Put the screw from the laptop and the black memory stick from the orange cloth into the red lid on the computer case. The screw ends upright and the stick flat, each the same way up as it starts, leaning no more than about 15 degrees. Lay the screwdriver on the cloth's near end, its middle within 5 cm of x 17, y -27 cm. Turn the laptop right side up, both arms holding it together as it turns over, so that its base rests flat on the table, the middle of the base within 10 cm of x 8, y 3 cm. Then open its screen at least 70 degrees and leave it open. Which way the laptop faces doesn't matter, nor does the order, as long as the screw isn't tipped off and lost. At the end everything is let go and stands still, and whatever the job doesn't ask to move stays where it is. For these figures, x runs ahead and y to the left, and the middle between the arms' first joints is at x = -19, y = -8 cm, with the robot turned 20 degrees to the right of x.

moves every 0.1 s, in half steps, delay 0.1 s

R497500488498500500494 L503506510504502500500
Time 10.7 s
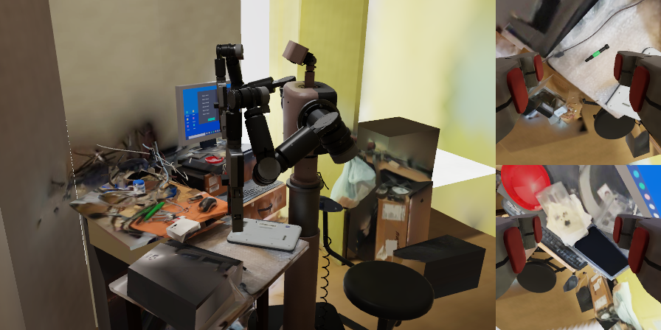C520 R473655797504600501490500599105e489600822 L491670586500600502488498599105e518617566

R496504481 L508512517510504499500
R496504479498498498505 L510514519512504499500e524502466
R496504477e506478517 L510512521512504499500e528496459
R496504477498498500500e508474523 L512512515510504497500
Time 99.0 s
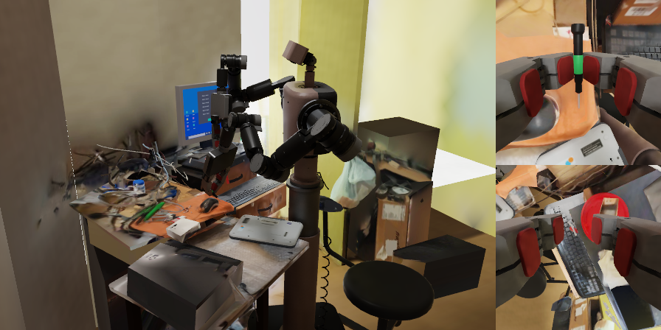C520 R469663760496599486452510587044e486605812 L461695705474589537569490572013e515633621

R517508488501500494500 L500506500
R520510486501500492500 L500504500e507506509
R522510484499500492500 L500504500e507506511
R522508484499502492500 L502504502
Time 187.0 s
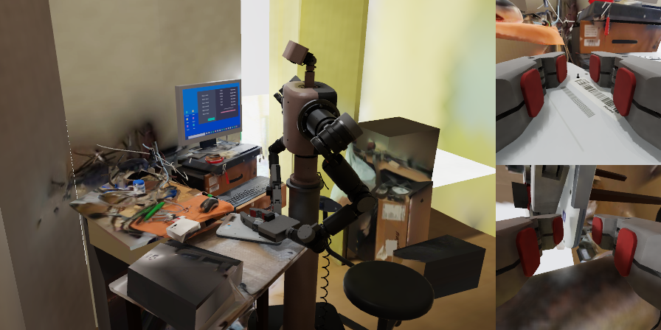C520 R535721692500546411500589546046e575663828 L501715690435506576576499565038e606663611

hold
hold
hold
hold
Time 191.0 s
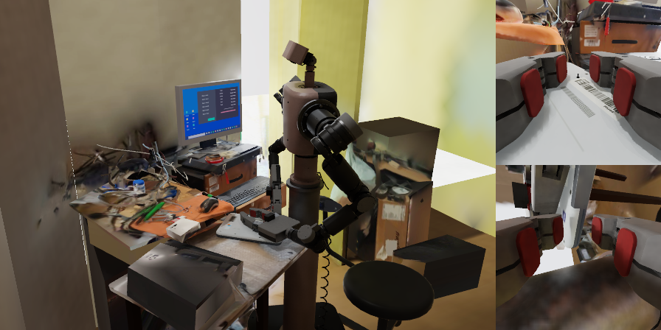C520 R535721692500546411500589546045e575663828 L501715690435506576576499565038e606663611

hold
hold
hold
hold
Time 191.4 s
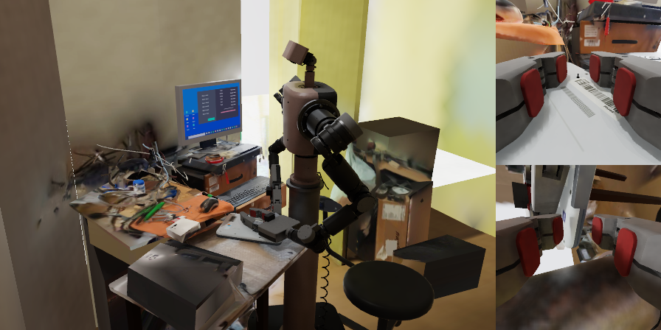C520 R535721692500546411500589546047e575663828 L501715690435506576576499565038e606663611

hold
hold
hold
hold
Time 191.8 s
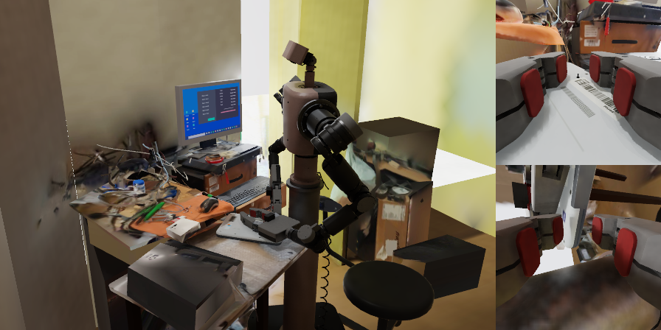C520 R535721692500546411500589546046e575663828 L501715690435506576576499565038e606663611

hold
hold
hold
hold
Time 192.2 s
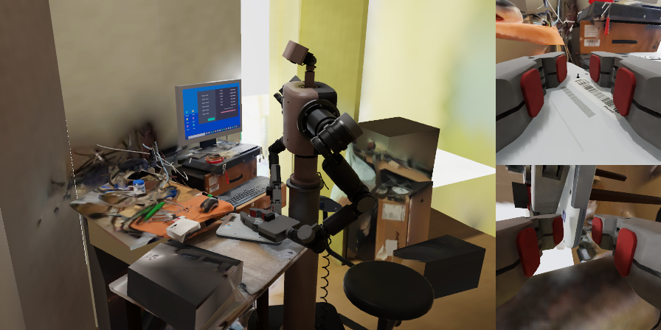C520 R535721692500546411500589546046e575663828 L501715690435506576576499565038e606663611

hold
hold
hold
hold
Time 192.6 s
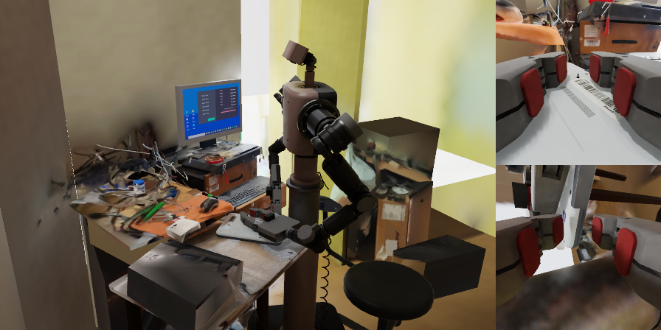C520 R535721692500546411500589546046e575663828 L501715690435506576576499565038e606663611

hold
hold
hold
hold
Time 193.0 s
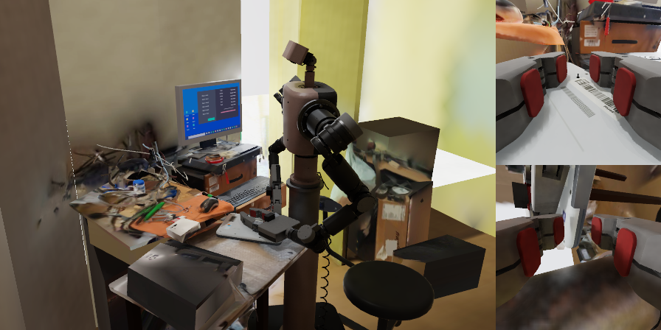C520 R535721692500546411500589546046e575663828 L501715690435506576576499565038e606663611

L500500500500500500483
L500500500500500500483
hold
hold
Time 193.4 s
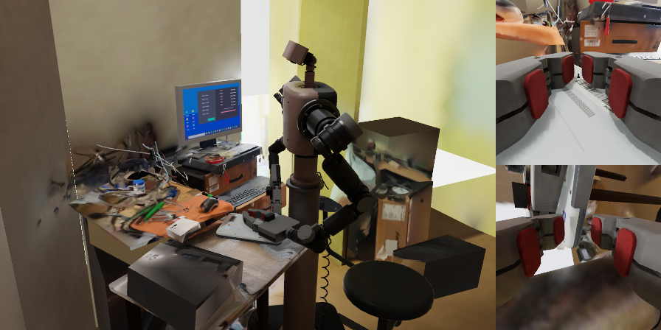C520 R535721692500546411500589546045e575663828 L501715690435506576576500565019e606663611

hold
hold
hold
hold
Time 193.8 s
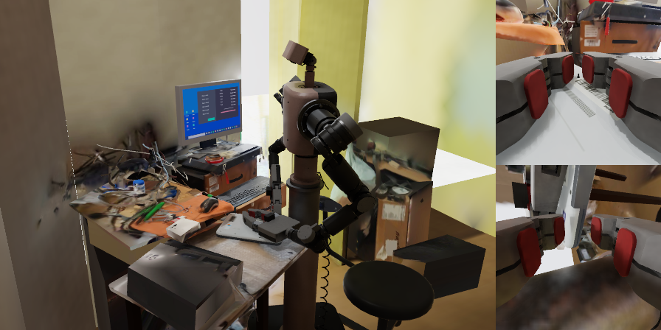C520 R535721692500546411500589546045e575663828 L501715690435506576576500565020e606663611

hold
hold
hold
hold
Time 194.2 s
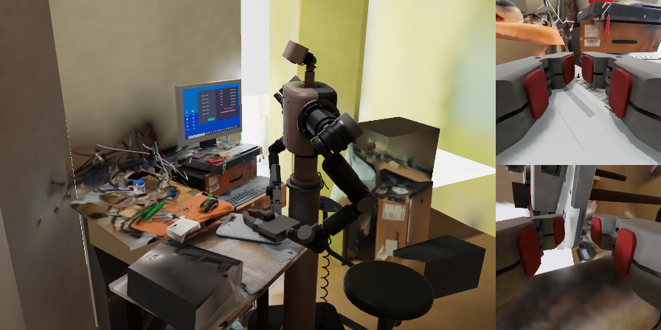C520 R535721692500546411500589546044e575663828 L501715690435506576576500565020e606663611

hold
hold
hold
hold
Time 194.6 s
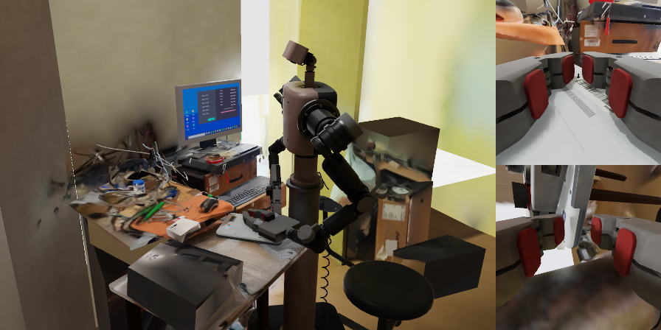C520 R535721692500546411500589546044e575663828 L501715690435506576576500565019e606663611

hold
hold
hold
hold
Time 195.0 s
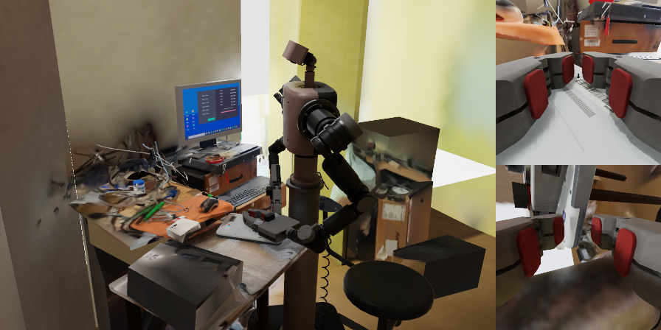C520 R535721692500546411500589546044e575663828 L501715690435506576576500565020e606663611

hold
hold
hold
hold
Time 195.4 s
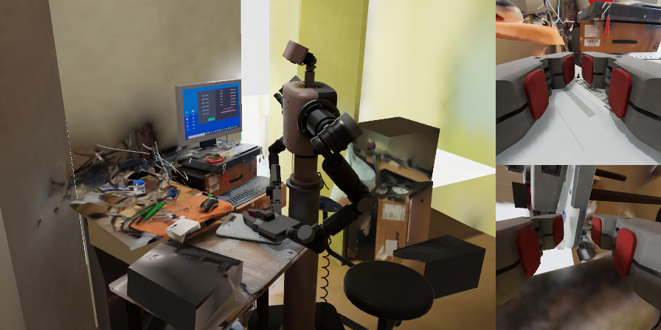C520 R535721692500546411500589546045e575663828 L501715690435506576576500565019e606663611

hold
hold
hold
hold
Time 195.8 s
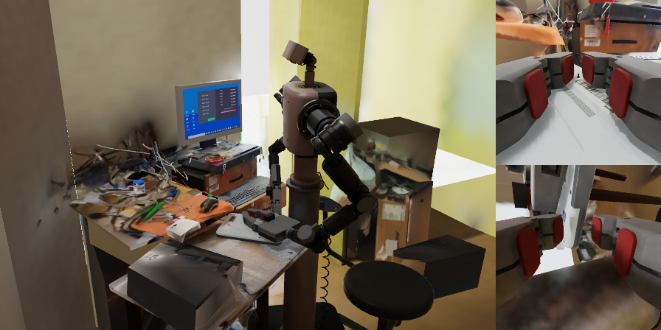C520 R535721692500546411500589546046e575663828 L501715690435506576576500565020e606663611

hold
hold
hold
hold
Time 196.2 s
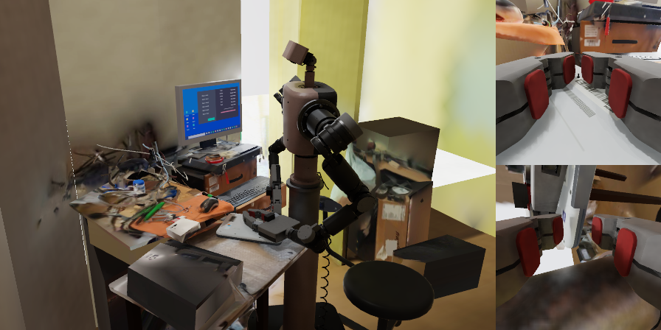C520 R535721692500546411500589546045e575663828 L501715690435506576576499565019e606663611

hold
hold
hold
hold
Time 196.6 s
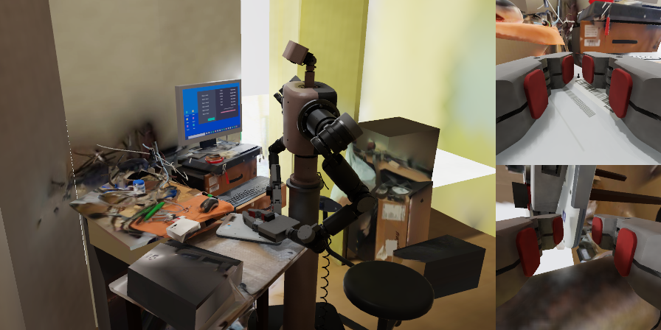C520 R535721692500546411500589546046e575663828 L501715690435506576576499565020e606663611

hold
hold
hold
hold
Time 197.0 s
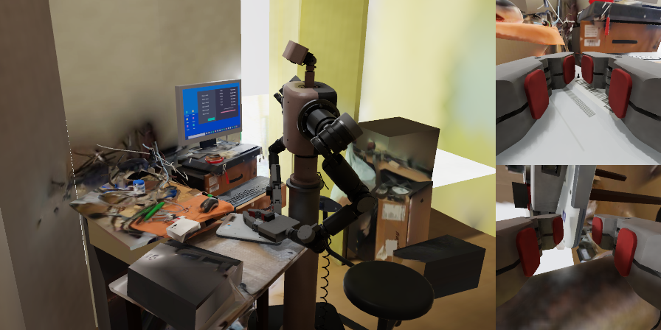C520 R535721692500546411500589546046e575663828 L501715690435506576576499565019e606663611

hold
hold
L500500500500500500491
L500500500500500500491
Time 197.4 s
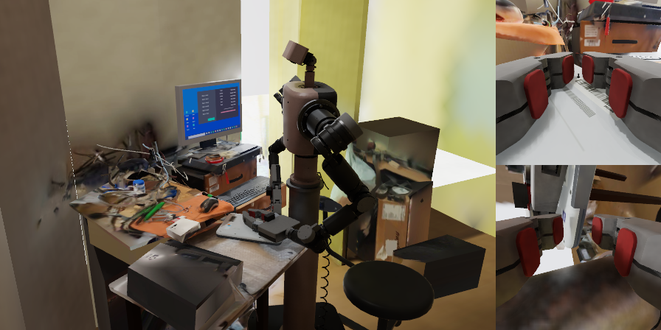C520 R535721692500546411500589546046e575663828 L501715690435506576576499565020e606663611

hold
hold
hold
hold
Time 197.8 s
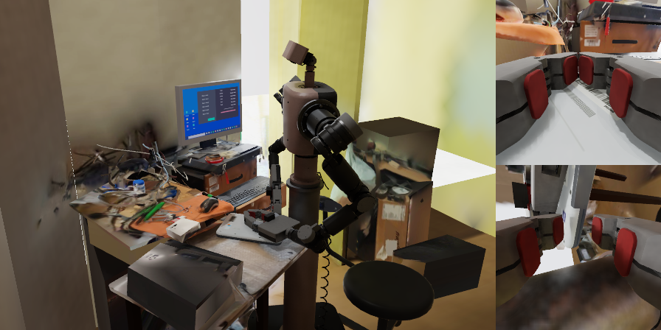C520 R535721692500546411500589546046e575663828 L501715690435506576576499565010e606663611

hold
hold
hold
hold
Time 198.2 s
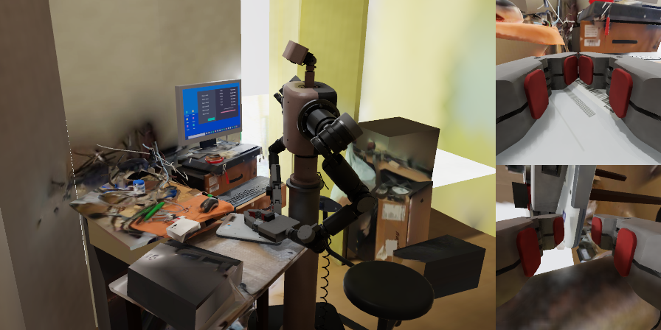C520 R535721692500546411500589546046e575663828 L501715690435506576576499565010e606663611

hold
hold
hold
hold
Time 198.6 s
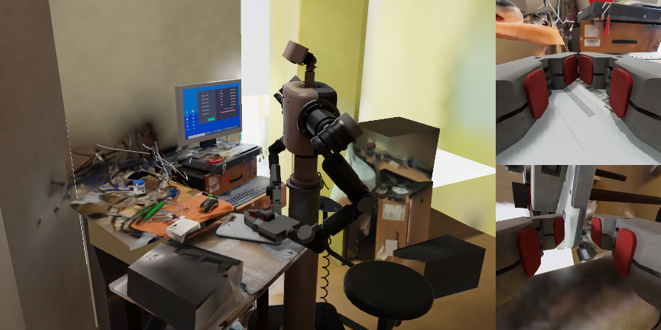C520 R535721692500546411500589546043e575663828 L501715690435506576576499565010e606663611

hold
hold
hold
hold
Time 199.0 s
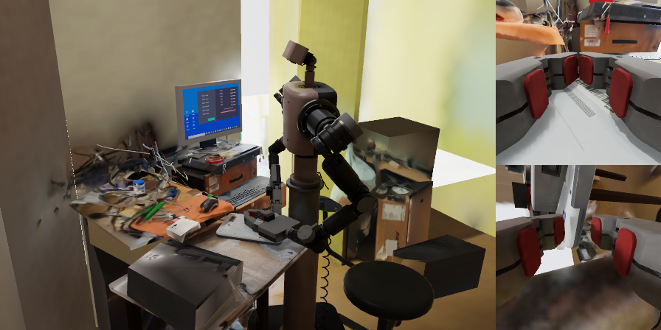C520 R535721692500546411500589546045e575663828 L501715690435506576576499565010e606663611

hold
hold
hold
hold
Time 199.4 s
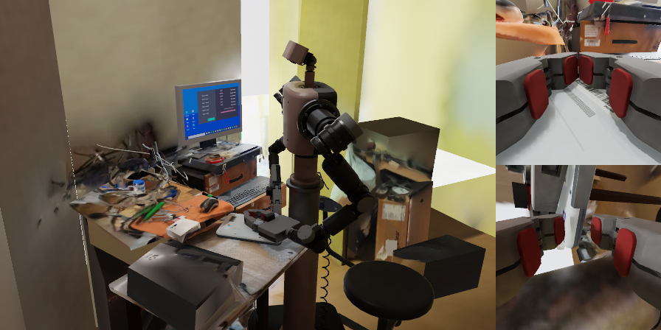C520 R535721692500546411500589546043e575663828 L501715690435506576576499565010e606663611

hold
hold
hold
hold
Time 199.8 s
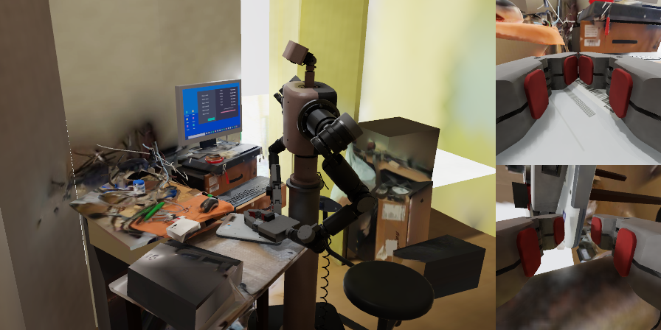C520 R535721692500546411500589546044e575663828 L501715690435506576576499565010e606663611

hold
hold
hold
hold
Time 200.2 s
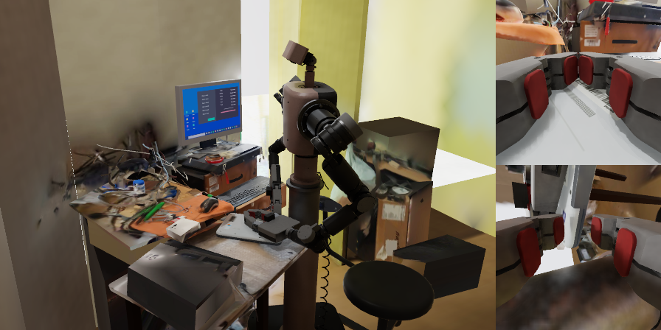C520 R535721692500546411500589546044e575663828 L501715690435506576576499565010e606663611

hold
hold
hold
hold
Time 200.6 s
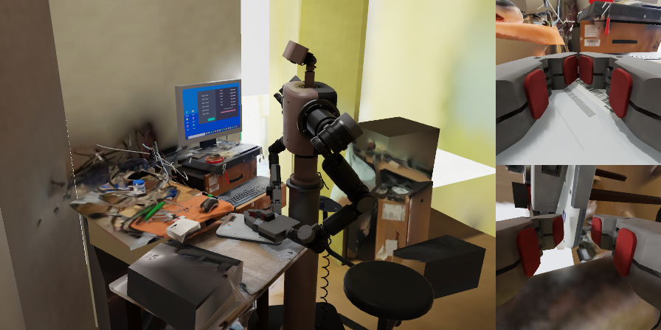C520 R535721692500546411500589546045e575663828 L501715690435506576576499565010e606663611

hold
hold
hold
hold
